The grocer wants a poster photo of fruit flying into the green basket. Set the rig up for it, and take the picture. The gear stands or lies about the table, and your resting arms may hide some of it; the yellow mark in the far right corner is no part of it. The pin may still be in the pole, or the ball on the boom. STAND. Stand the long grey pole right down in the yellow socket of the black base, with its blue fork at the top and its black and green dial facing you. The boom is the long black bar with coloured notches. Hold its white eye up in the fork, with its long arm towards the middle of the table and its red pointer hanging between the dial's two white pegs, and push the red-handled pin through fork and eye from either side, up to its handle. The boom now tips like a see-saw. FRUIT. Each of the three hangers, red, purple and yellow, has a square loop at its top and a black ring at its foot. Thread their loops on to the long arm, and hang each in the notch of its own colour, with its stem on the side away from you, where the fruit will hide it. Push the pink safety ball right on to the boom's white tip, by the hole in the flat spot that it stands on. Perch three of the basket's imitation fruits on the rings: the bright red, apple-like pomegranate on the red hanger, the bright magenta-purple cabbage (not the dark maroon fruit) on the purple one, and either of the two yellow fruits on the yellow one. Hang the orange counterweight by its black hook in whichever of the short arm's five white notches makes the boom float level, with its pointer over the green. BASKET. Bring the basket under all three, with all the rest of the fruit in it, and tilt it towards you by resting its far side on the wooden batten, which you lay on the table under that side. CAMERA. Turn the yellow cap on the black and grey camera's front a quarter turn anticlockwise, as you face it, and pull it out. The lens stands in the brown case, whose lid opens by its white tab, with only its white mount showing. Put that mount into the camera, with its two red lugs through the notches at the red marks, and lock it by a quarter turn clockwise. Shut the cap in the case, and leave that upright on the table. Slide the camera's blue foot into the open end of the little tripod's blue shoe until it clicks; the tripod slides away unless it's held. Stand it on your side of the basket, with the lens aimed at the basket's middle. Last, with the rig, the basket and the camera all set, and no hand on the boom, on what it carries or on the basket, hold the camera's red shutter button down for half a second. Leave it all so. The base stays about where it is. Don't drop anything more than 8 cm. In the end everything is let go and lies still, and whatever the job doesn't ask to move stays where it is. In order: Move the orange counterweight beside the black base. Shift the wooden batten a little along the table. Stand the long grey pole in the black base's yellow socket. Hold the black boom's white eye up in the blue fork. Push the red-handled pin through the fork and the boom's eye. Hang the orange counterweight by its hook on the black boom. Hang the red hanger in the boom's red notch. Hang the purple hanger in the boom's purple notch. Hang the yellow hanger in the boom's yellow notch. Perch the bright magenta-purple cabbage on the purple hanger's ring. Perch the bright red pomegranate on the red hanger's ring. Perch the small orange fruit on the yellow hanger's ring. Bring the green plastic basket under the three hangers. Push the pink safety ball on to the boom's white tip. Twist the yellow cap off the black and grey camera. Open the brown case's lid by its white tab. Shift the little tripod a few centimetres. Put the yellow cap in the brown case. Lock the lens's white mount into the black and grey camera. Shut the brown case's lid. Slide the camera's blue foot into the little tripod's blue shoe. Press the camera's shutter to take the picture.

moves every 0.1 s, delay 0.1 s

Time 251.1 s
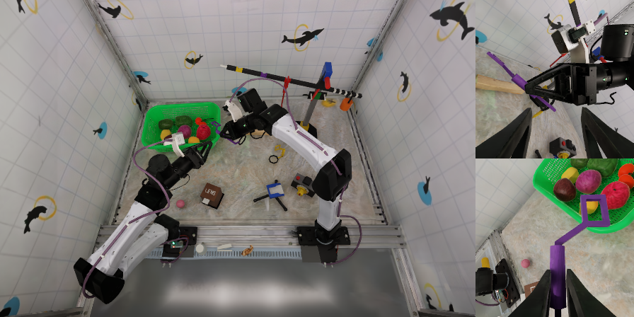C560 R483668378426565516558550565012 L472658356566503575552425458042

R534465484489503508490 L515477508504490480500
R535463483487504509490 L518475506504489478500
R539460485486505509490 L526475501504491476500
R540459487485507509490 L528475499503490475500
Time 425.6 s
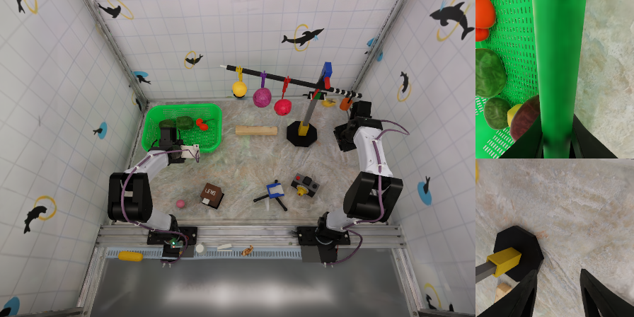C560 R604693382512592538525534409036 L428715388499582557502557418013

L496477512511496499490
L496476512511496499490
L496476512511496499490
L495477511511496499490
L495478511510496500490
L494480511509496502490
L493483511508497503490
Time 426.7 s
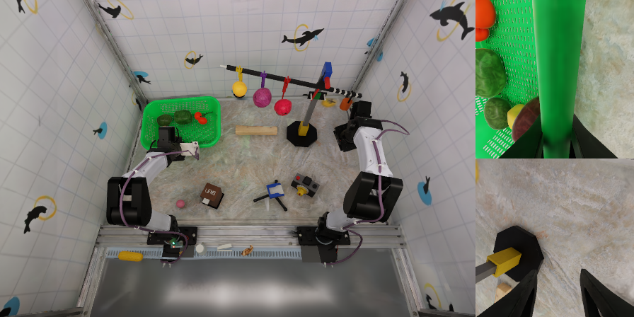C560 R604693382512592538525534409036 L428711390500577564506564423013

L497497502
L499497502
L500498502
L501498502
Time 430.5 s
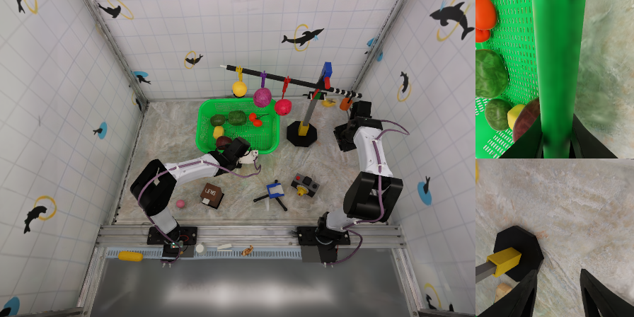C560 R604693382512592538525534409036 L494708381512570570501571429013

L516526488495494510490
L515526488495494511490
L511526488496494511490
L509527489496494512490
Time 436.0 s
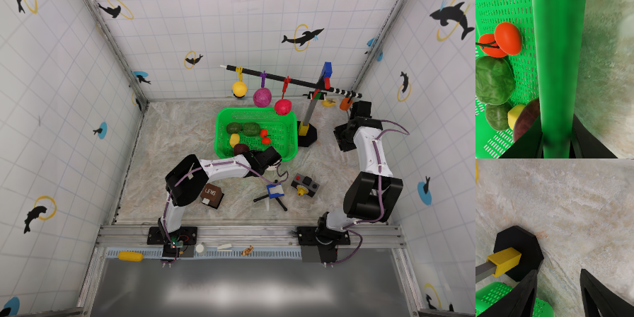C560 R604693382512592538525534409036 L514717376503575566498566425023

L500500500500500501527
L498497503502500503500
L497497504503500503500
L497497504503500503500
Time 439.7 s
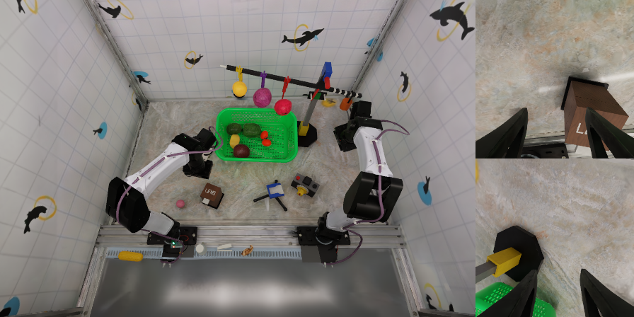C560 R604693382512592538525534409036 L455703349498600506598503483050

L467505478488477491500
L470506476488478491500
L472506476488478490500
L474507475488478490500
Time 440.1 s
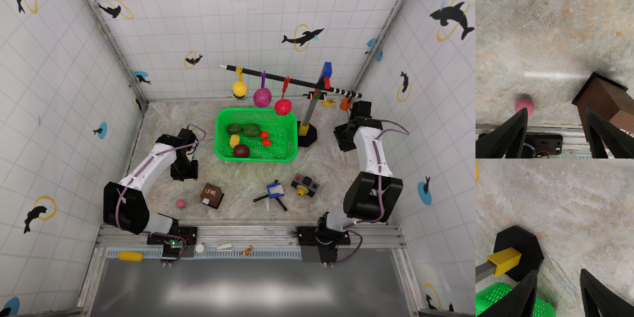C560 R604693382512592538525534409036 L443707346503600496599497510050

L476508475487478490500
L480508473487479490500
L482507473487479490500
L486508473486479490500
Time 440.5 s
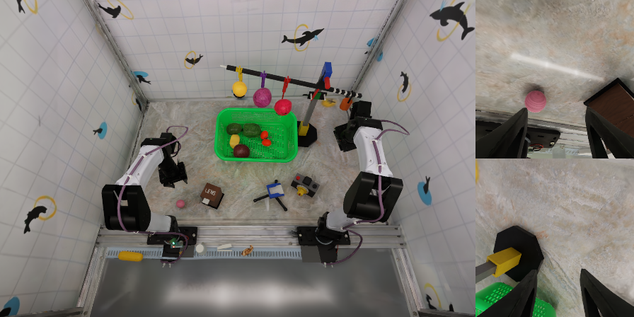C560 R604693382512592538525534409036 L433711342512598488593493536050

L490507473486480490500
L497505477488485491500
L500503478488486491500
L502502480488486491500
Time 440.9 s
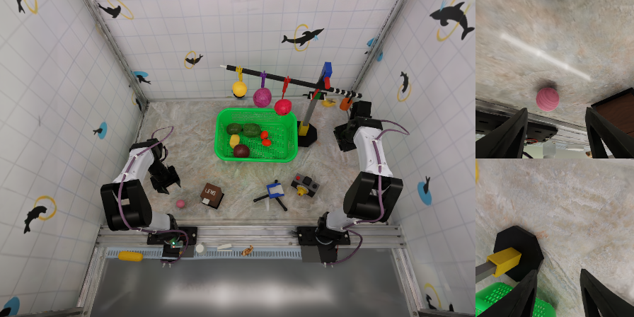C560 R604693382512592538525534409036 L427714338521596483584492554050

L502502479488485491500
L505500481490489493500
L506499482489488493500
L506499482488486492500
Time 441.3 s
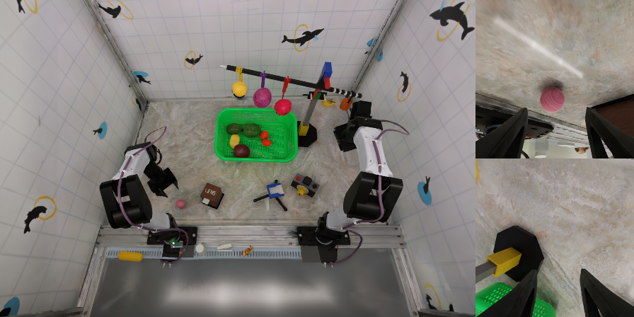C560 R604693382512592538525534409036 L425716336526594481576492565050

L505500481487484491500
L506499481486483491500
L508498482486483491500
L510497484487485492500
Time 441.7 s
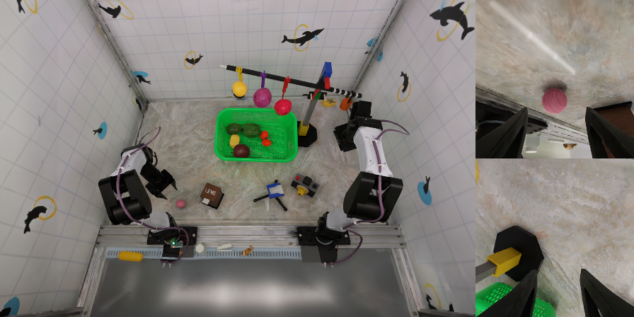C560 R604693382512592538525534409036 L423719335533592478565495576050

L510495485488487493500
L511494485490491493500
L511493485492494493500
L511492486493496494500
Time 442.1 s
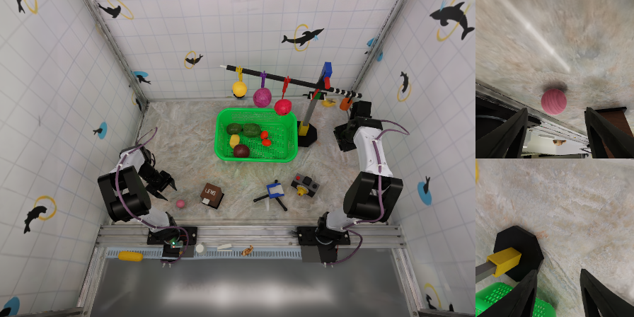C560 R604693382512592538525534409036 L423719335536590477558498581050

L511492486493497494500
L511492486493497494500
L509493487494498495500
L507495489495498496500
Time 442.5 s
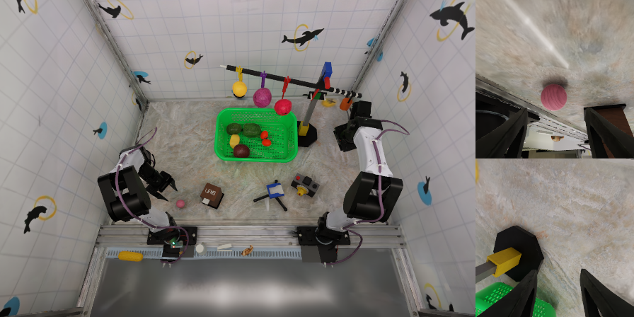C560 R604693382512592538525534409036 L424718334539589475556498583050

L504496493497499497500
L502498496
hold
hold
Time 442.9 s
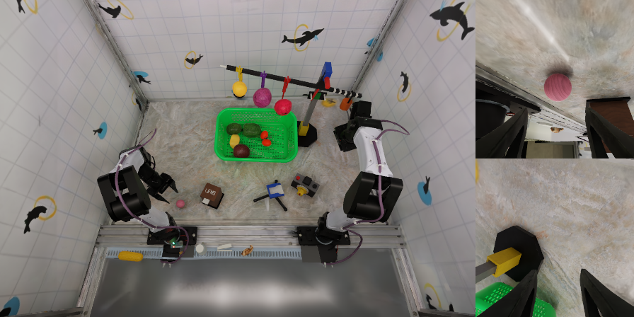C560 R604693382512592538525534409036 L426717331542586472555500584050

hold
hold
L505510497501501501511
L510518495501501501511
L511521496502500501505
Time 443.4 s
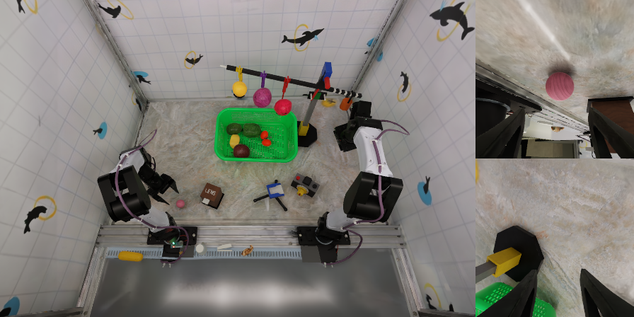C560 R604693382512592538525534409036 L427719328544585469555502584060

L509520504505500502500
L506518509506500503500
L505517510506500503500
L504515509506500503500
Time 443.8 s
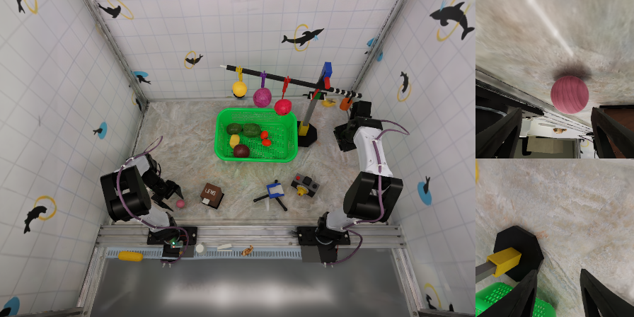C560 R604693382512592538525534409036 L430724326544584468555503583060

L503514509506499502500
L503513509506500502500
L502513509505500502500
L502511509505501502500
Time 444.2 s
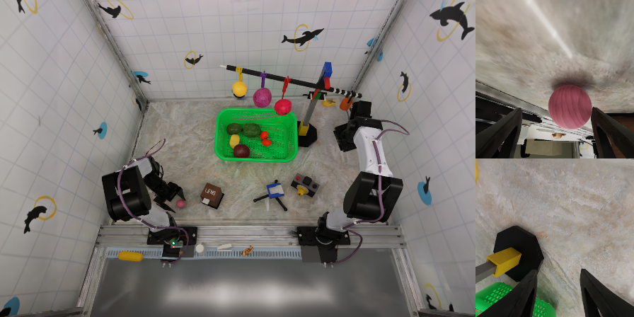C560 R604693382512592538525534409036 L432727325544584469554503584060

L502510509505500502500
L502510508504500502500
L501508508504500502500
L500506509504501502500
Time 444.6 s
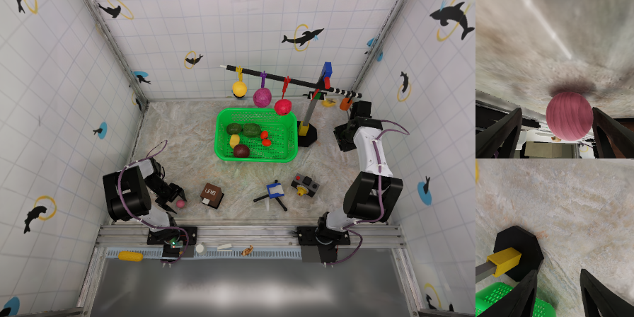C560 R604693382512592538525534409036 L432729325544585470554502584060

L500505509504501502500
L500504509504501502500
L500504509504501501500
L500504508503501501500
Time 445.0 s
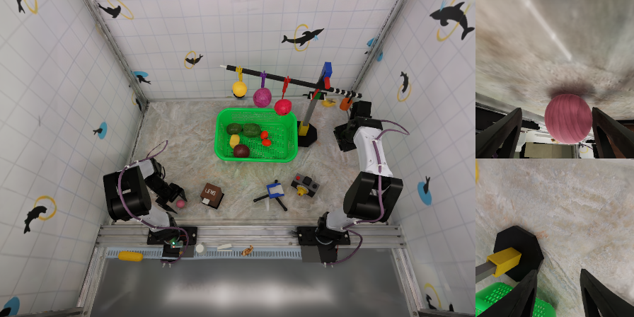C560 R604693382512592538525534409036 L433729325543585470554502584060

L499504507503501501500
L499503505
L500502503
hold
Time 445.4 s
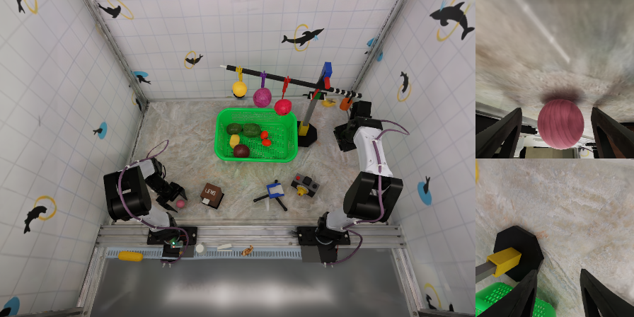C560 R604693382512592538525534409036 L432730327542587473555500584060

hold
hold
L500499500500500500495
L500499500500500500495
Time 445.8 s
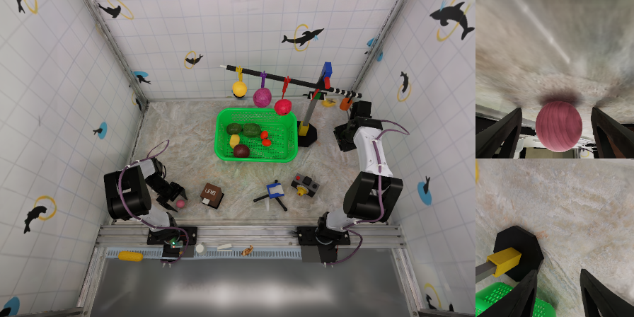C560 R604693382512592538525534409036 L433730327542587473555500584058

L500499500500500500490
L500499500500500500490
L500499500500500500490
L500499500500500500490
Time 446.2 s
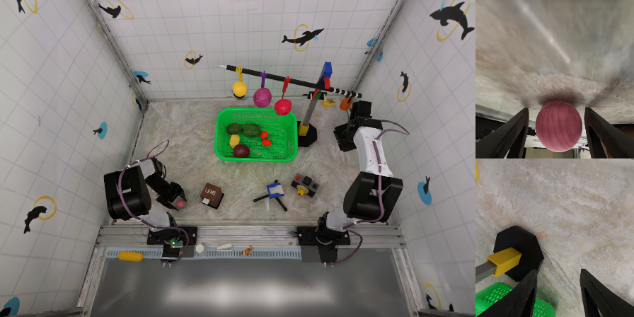C560 R604693382512592538525534409036 L433730327542587473555500584046

L500499500500500500490
L500499500500500500490
L500499500500500500490
L500499500500500500490
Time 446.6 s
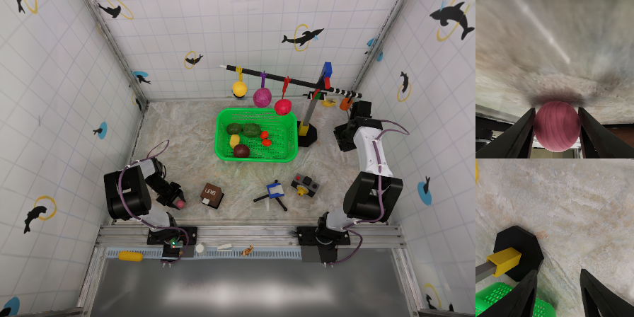C560 R604693382512592538525534409036 L433730327542587473555500584036

L500499500500500500495
L500499500500500500495
L500499500500500500495
L500499500500500500505
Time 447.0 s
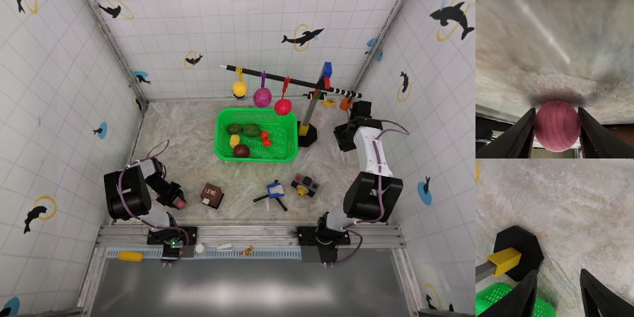C560 R604693382512592538525534409036 L433730327542587473555500584035

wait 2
L499488501
L499476503501500500500
L499471509505502500500
L499471513508504499500
L500479519511507497500
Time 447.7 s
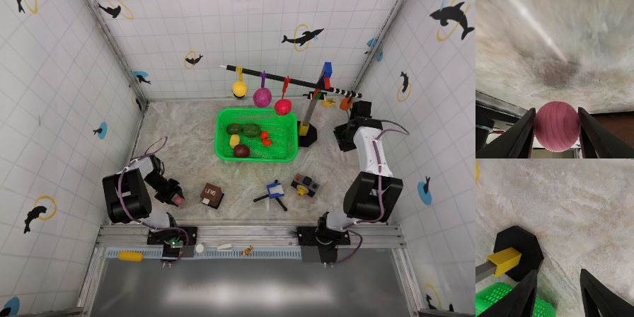C560 R604693382512592538525534409036 L432724330541588477555496583035

L500486526514510496500
L500492536519513496500
L500495543523515496500
L499497549526517497500
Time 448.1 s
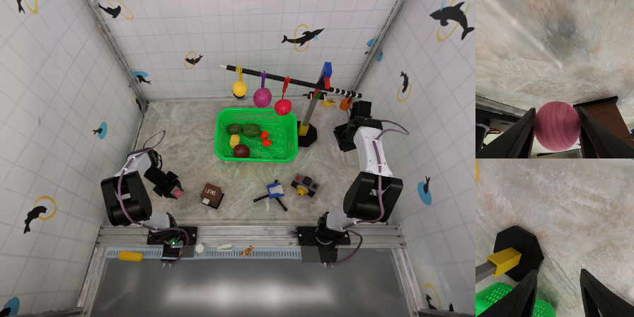C560 R604693382512592538525534409036 L432720337542589484560486579035

L498499554528517497500
L498497557530518498500
L498496559531518499500
L499493560531519500500
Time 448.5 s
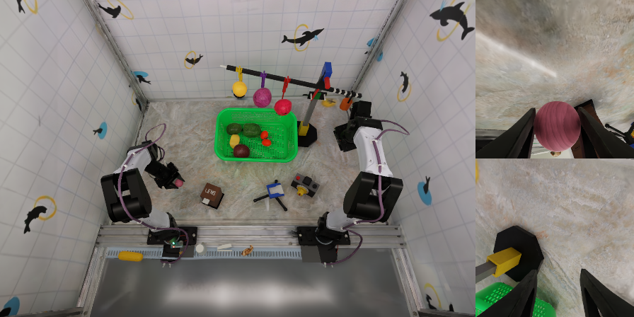C560 R604693382512592538525534409036 L431719350544590499570467563035

L499492561532519500500
L499490561532519501500
L499488561533518501500
L500485561533519502500
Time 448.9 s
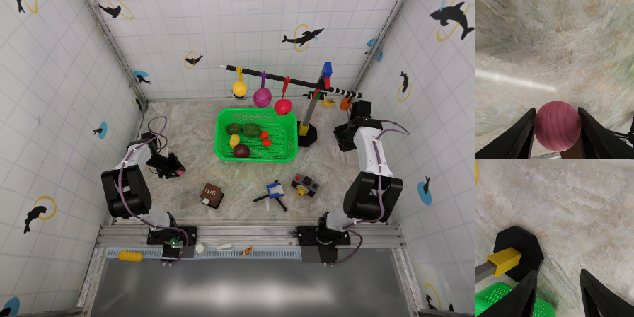C560 R604693382512592538525534409036 L431717361545589512577455545035

L500483561533519502500
L501481561534519503500
L502479560534519503500
L502477559534519504500
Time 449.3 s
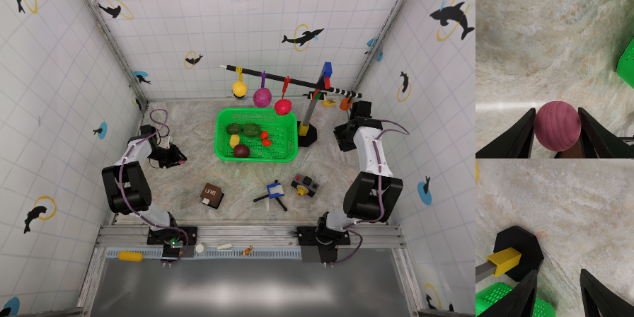C560 R604693382512592538525534409036 L432714373547585525582448522035

L503475559535519505500
L503473558535519506500
L504471557535519506500
L504469556536519506500
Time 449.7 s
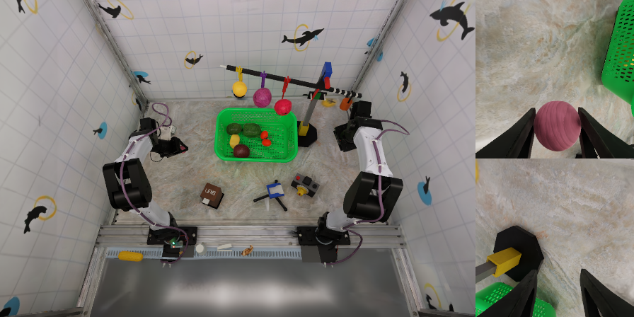C560 R604693382512592538525534409036 L433709385550579537585448497035

L504468555536518507500
L505466553537518507500
L506464553537518508500
L506462552537518508500
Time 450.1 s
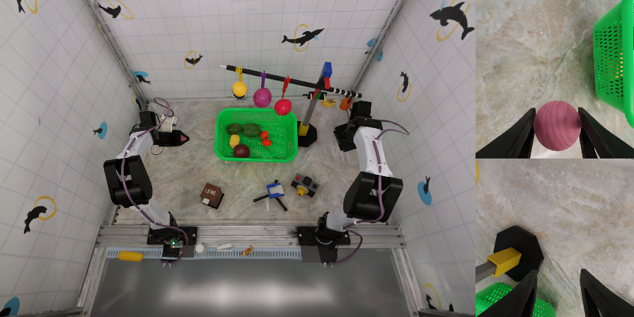C560 R604693382512592538525534409036 L434703395553571547585455473035

L507461551537518509500
L507460548538518509500
L508459546538517510500
L508458543538517510500
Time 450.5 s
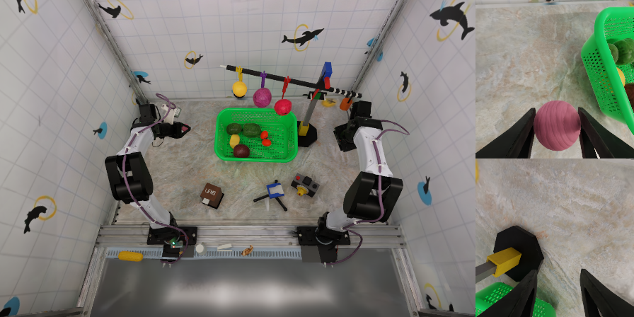C560 R604693382512592538525534409036 L436696406557561555581468451035

L508456542538516510500
L508455540539516510500
L509455539539516511500
L510455536539515511500
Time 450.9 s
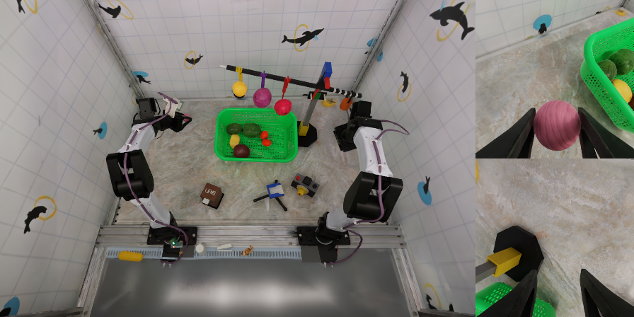C560 R604693382512592538525534409036 L438688415561549562574490434035

L510454535539515512500
L511453532539514512500
L510452531540514512500
L507462524533511509500
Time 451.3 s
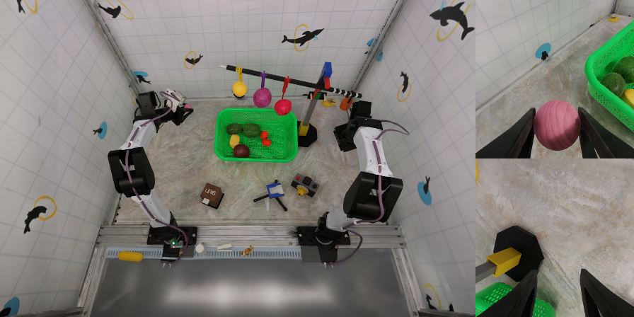C560 R604693382512592538525534409036 L442679422566539565566514426035

L504471518525507507500
L501479514519505505500
L500482513516503504500
L500483513515503503500
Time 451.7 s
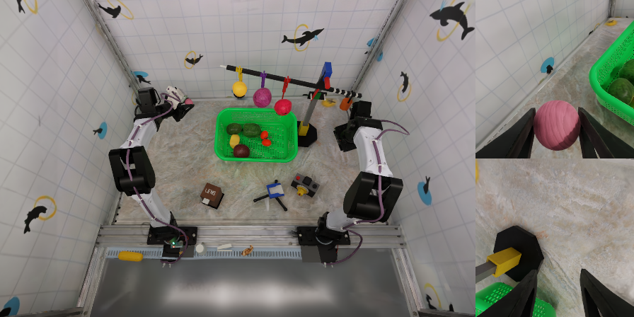C560 R604693382512592538525534409036 L442676423568534565562523425035

L500484513514502503500
L500485511512502503500
L500486508510501502500
L500488506508501502500
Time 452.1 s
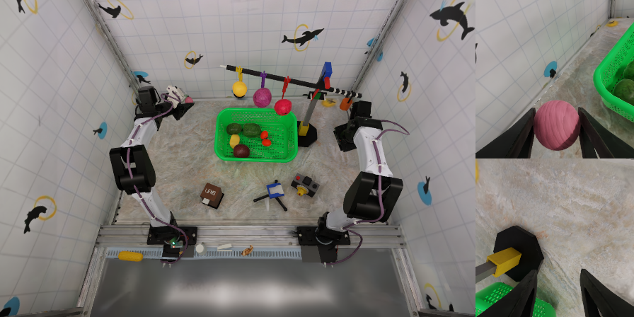C560 R604693382512592538525534409036 L442675425568531566560528425035

L500492504506500501500
L500495502503500500500
hold
hold
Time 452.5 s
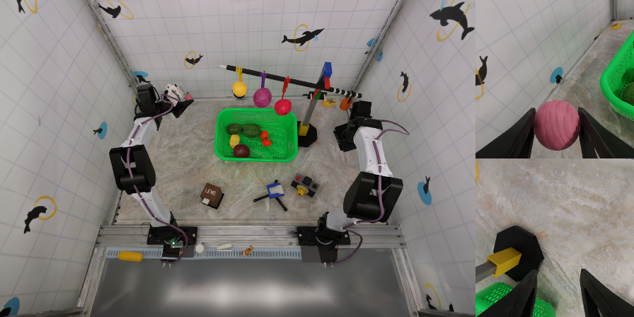C560 R604693382512592538525534409036 L442672427568527568559534427035

L500503500
L500503499
L500503499
L500503499
L500503499
L500503499
L500503499
L500503499
L503494503506502502500
L506485507513505505500
L509477510520508508500
L511469512526509510500
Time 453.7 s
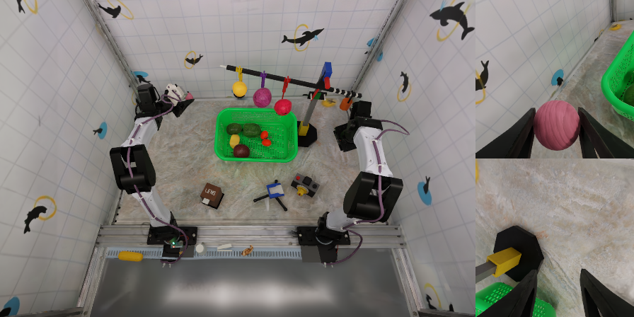C560 R604693382512592538525534409036 L443671427569526567557538427035

L511463511529510511500
L511460509531510511500
L511461508531509511500
L511463506531508511500
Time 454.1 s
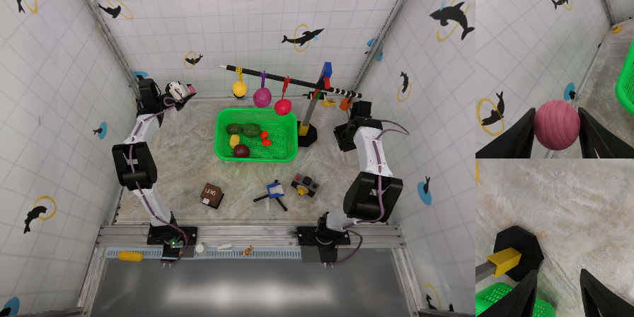C560 R604693382512592538525534409036 L447663431574516565546558433035

L511465505531508512500
L511465504531508512500
L510465503532507512500
L510467502531507511500
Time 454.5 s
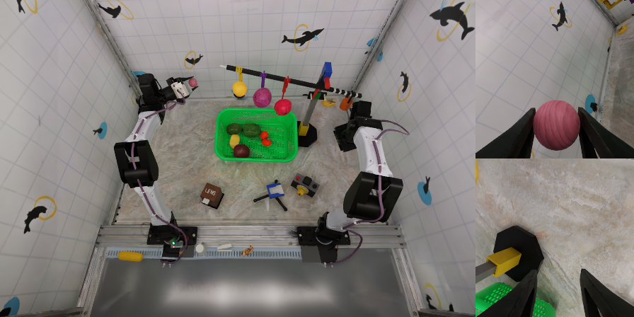C560 R604693382512592538525534409036 L450655433579506562535578448035

L511468501531506511500
L511469500531506511500
L511470498531505511500
L510471498531505510500
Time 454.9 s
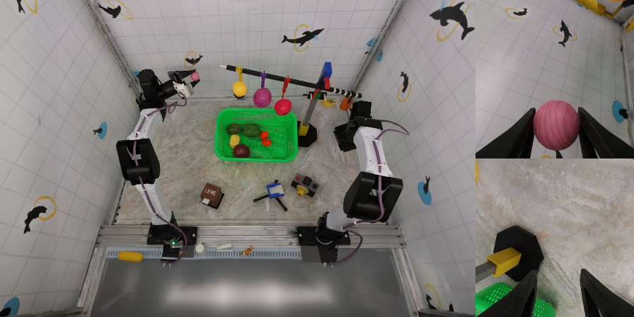C560 R604693382512592538525534409036 L454647433583498556523592469035

L509472497531504510500
L509474497531503510500
L509475496531503510500
L509475495531503509500
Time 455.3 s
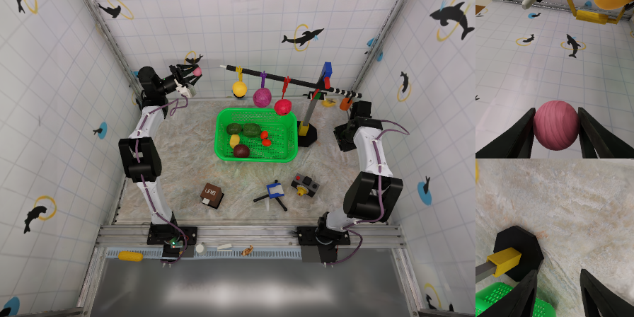C560 R604693382512592538525534409036 L458640432587491548513599495035

L509477495531502509500
L509479495530502509500
L509480494530502508500
L508480494530501508500
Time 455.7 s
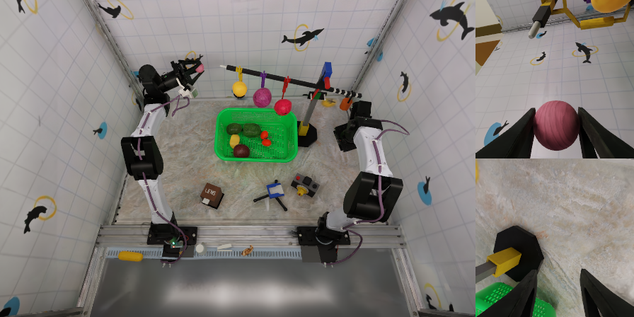C560 R604693382512592538525534409036 L461634430591486540505597522035

L507482493530501507500
L507482493530501507500
L508483493530500507500
L508484493530500506500
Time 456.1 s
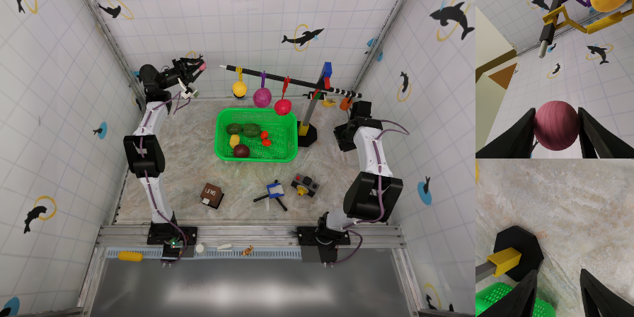C560 R604693382512592538525534409036 L464630427594483531500588548035

L508486493527500505500
L509488495525499505500
L510491497520498503500
L511492498516498502500
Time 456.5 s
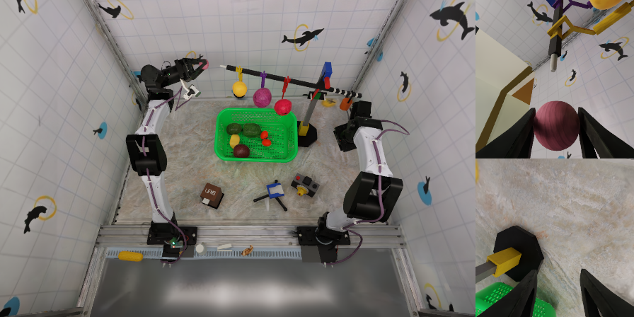C560 R604693382512592538525534409036 L468626424596483523497572569035

L512495501511497500500
L511496503507497499500
L509497505504496498500
L504497507502495498500
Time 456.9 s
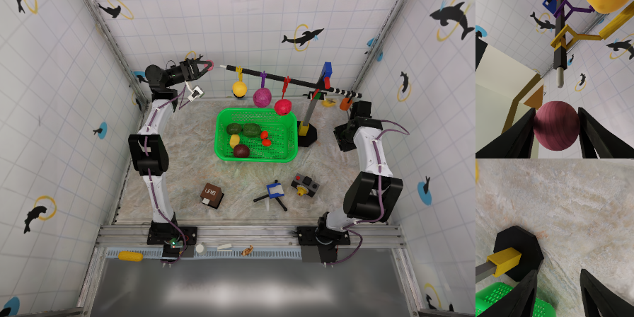C560 R604693382512592538525534409036 L473626421597483519497564577035

L502498508500495497500
L502498509498494497500
L504499509497494497500
L504499509497494497500
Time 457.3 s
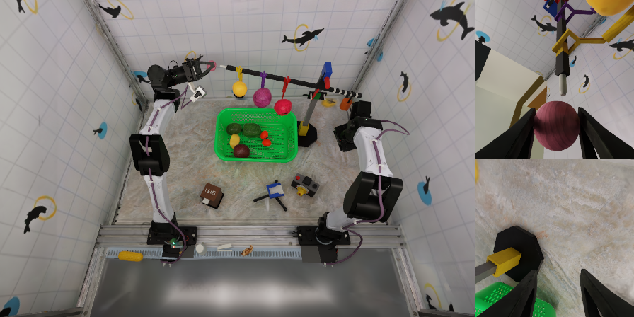C560 R604693382512592538525534409036 L475626421597483517497561579035

L503498509496494496500
L500496510496493496500
L497495510496493496500
L496495510496493496500
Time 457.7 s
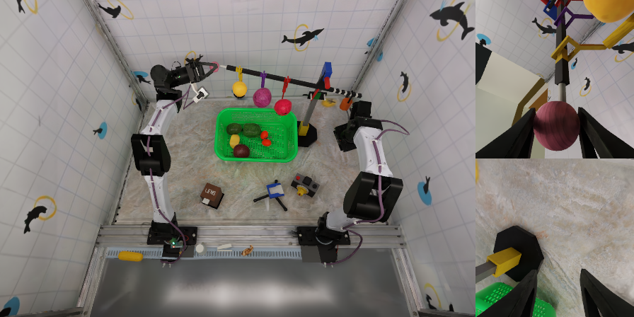C560 R604693382512592538525534409036 L477627421597483516497561580035

L496495509496493496500
L496494509497493496500
L496494509497493496500
L496492507498494497500
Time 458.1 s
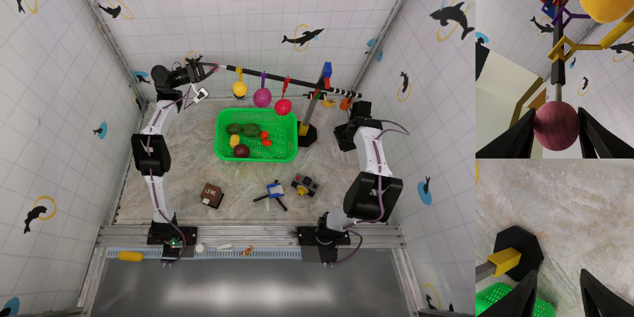C560 R604693382512592538525534409036 L477628422597483518496562579035

L497491504499496497500
L498491500500497498500
L498491497
L499492495
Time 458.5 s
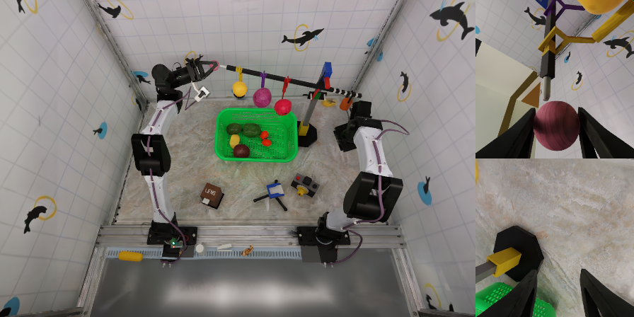C560 R604693382512592538525534409036 L476628424595481523494565576035

L500493495
L500495496
L500499498
hold
